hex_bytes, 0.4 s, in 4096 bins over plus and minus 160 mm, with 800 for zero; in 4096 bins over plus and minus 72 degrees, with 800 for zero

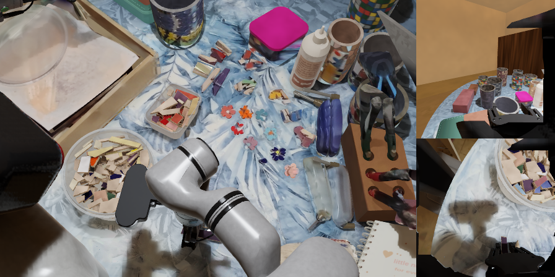R -25 946 234, 0 100 -1, 20 0 98, 25. L -205 718 644, 82 27 51, 53 -1 -85, 62. Camera 959, 0 91 41, 100 0 0

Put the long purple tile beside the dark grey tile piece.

8067FC82B800800800CF3800800800800800800000
